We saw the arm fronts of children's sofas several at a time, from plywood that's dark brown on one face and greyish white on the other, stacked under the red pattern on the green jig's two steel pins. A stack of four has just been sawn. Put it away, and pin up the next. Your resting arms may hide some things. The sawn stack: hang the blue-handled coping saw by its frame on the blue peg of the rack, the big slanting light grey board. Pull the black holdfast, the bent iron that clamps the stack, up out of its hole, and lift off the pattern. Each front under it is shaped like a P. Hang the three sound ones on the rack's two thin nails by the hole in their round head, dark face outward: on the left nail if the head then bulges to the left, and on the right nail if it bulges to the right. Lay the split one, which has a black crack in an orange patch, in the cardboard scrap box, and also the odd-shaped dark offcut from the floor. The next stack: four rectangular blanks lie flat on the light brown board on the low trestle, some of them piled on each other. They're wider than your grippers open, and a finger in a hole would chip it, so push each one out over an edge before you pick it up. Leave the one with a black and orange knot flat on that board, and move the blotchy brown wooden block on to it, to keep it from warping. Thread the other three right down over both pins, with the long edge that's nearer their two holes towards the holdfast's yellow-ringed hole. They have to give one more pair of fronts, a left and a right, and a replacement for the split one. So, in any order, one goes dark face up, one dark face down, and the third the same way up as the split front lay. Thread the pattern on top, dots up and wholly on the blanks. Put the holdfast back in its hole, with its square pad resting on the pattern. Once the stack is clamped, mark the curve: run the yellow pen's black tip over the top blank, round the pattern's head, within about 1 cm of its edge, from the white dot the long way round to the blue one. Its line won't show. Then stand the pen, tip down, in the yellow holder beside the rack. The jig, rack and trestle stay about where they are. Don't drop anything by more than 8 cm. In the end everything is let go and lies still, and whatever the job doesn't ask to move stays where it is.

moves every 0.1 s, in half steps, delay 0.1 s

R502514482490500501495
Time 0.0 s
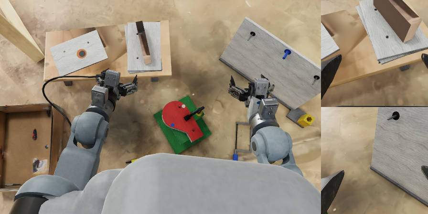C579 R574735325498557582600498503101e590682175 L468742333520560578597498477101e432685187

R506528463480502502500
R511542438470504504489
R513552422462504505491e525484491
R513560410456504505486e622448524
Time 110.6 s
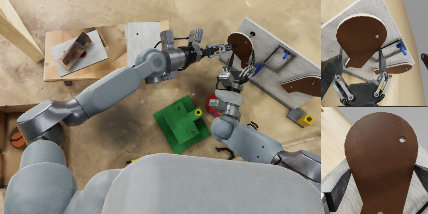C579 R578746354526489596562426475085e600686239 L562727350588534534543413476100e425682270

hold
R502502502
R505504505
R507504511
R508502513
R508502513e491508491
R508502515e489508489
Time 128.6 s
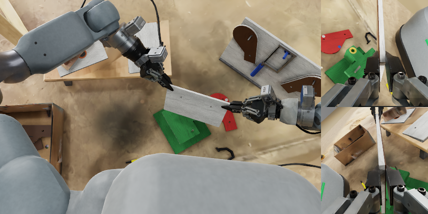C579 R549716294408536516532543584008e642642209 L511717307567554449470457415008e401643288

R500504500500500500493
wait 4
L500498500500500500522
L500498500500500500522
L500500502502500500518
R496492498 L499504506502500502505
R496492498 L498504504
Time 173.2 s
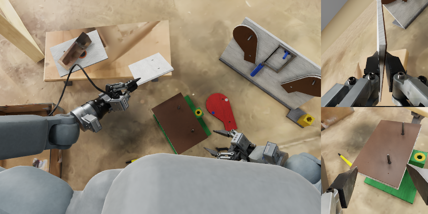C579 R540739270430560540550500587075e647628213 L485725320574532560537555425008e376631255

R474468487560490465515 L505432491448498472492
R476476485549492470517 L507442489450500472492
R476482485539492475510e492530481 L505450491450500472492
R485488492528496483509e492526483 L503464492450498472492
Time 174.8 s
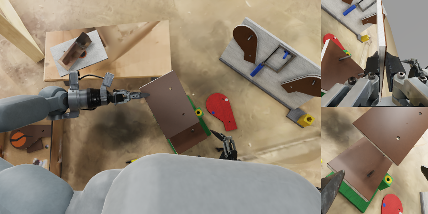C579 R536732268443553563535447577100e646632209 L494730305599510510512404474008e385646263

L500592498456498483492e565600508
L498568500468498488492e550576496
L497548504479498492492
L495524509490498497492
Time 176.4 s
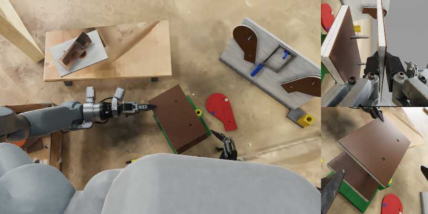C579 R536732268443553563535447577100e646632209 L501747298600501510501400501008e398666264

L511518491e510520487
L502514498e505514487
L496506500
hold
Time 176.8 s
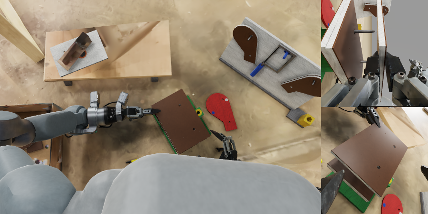C579 R536732268443553563535447577100e646632209 L502749297599501510501400501008e399668263

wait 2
L498504500
L498506500
L502512500
L502514498
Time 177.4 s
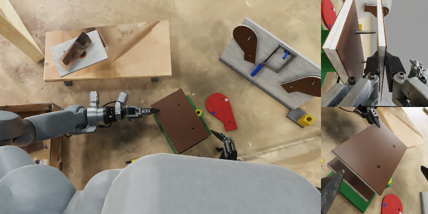C579 R536732268443554563535447577100e646632209 L502750297599501510501400500008e400669263

L502514498
L500516498
L500518500
L498518500
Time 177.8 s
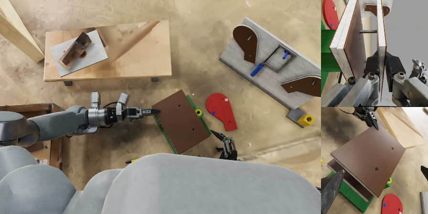C579 R536732268443554563535447577100e646632209 L502752297600500510500400501008e403671263

L498524500
L498524500e517522488
L498518500e511516489
L498506502
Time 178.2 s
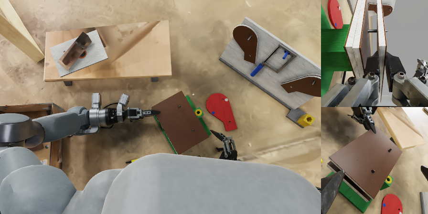C579 R536732268443554563535447577100e646632209 L502756297600501510501400501008e405673262

hold
hold
L500500502500500500514
L500500502500500500506
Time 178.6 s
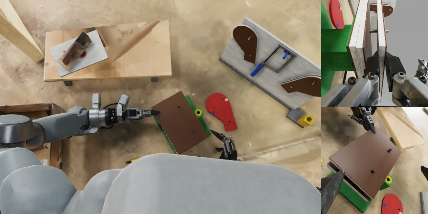C579 R536732268443554563535447577100e646632209 L502756297600501510501400501012e405674261

hold
hold
hold
hold
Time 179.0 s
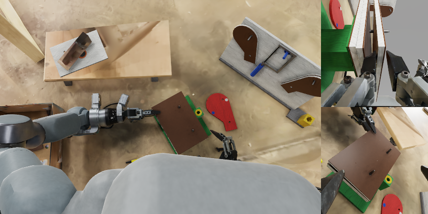C579 R536732268443554563535447577100e646632209 L502756297600501510501400501014e405674261

L493500495
L484500488
L478502485
L476504481
L478502481
L478504483
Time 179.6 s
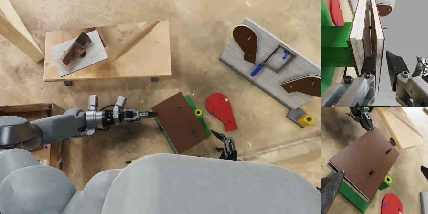C579 R536732268443554563535447577100e646632209 L498756295599501510501400501014e403673260

L488502487
L495502493e495502489
L495502495e495502489
L496502497
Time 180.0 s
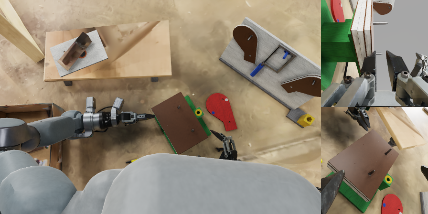C579 R536732268443554563535447577100e646632209 L497756293600500510500400500014e402672259

L498502496
L498504496
L498502498
hold
R521516508494506503500 L498476498
R542530517487512506500 L500448498
R571554534479520507500 L502438504
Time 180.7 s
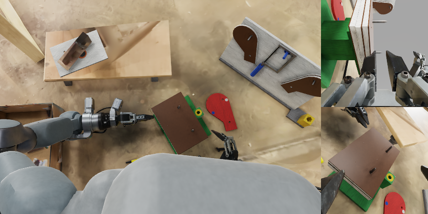C579 R541737270445557562542455579100e646632209 L495751292599502510502400501014e398669258

R588570546475524509500 L508438503
R595582555473528511500 L508464501
R594590559471532512500 L504484503
R582594563471532512500 L504496503e499504490
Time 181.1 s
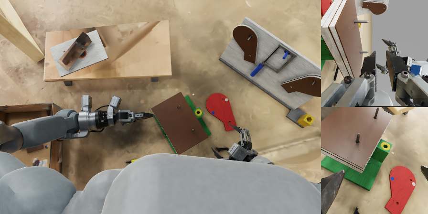C579 R558755279452566559563478575100e645635211 L496745292600501510501400501014e393664257

R576596565473534509500 L502498504e499506490
R568592564475534509500
R560588559477530509500
R548566545484522504500e482546502 L502498504
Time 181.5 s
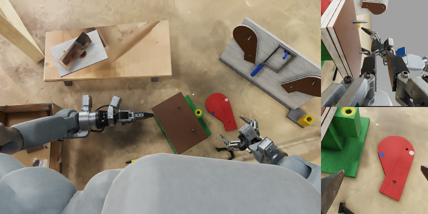C579 R568771289459572555578496562100e642643213 L496745292600501510501400501014e393665256

R538546534490516501500e486532498
R520522514494508501500
R509506507
R502498504
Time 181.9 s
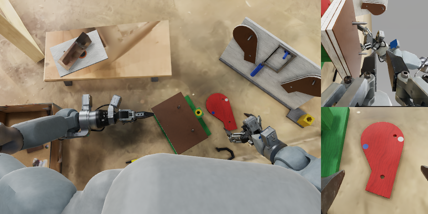C579 R572777292462575554582500557100e640649214 L496745293600501510501400500014e393665256

R502498504
R502498504
R502498504
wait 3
R494514515
R485528528
R475536539
R477542543
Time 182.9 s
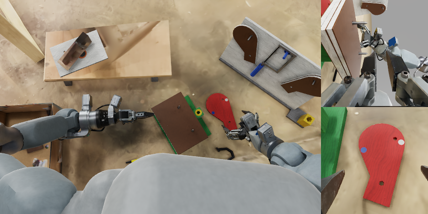C579 R570781297462575555582500557100e637654216 L496745293600501510501400501014e393665256

R479540543
R482538538
R489530526
R494522515
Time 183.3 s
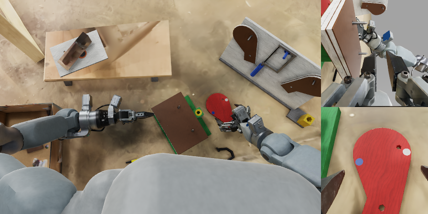C579 R565789305462575555582499557100e632662220 L496745293600501510501400501014e393665256

R499520508
R497522504
R496522502
R498522498
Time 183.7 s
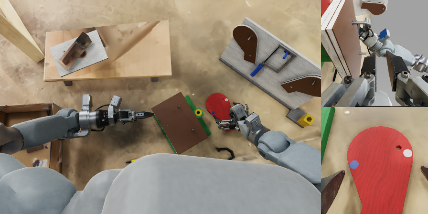C579 R565792306463575555582499557100e630665221 L496745293600501510501400501014e393665256

R498514498
R498506498
R496502498
R496500498
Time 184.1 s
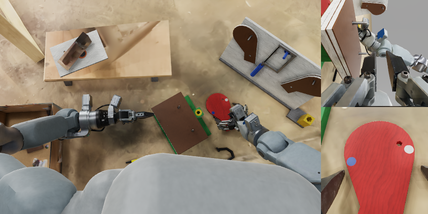C579 R565794306463575555582499557100e629666222 L496745293600501510501400501014e393665256

R496500498
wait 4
R500500500500500500460
R500500500500500500460
R500500500500500500460
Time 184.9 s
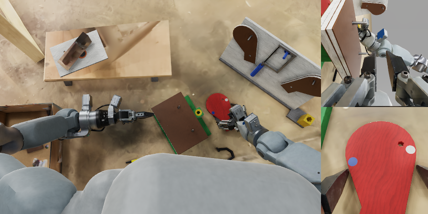C579 R565794306463575555582499557086e629666222 L496745293600501510501400501014e393665256

R500500500500500500460
R500500500500500500460
R500500500500500500460
hold
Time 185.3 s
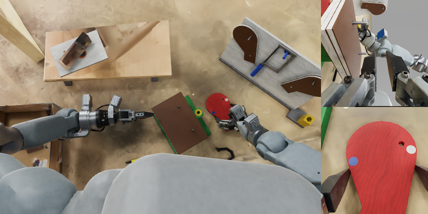C579 R565794306463575555582499557086e630665221 L496745293600501510501400501014e393664257

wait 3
R500476500 L502496504509508505508
R498452500 L505490509515514510508
R497430504500498500490 L505478528526522515522
R491418509 L508474529534530518517
R482394514502494502490 L513466541543538523534
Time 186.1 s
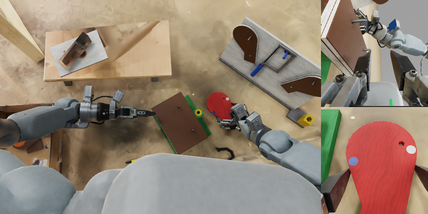C579 R564782306462575554581500558086e634658220 L498743295599512494510402483034e392659262

R473376513502490502490 L515462542548542527526
R452372502502488502490 L518456546549542526538
R432378484502486502490e522454481 L519456542547542525526
R412400458500484502490e512474480 L516462534539536520529e504466536
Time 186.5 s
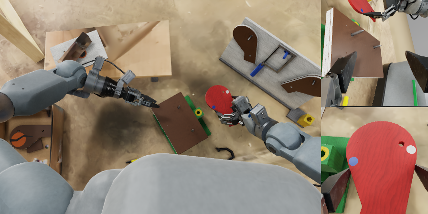C579 R556759305458575550576500565086e640649219 L500738302588538472518418446078e391650271

R405418445502484502490 L514468531532530516517e508474529
R397442428500484502490 L510478519524522511516
R396458420500486500490 L510480517517514508508
R401478417498486500490 L503494506507506505505
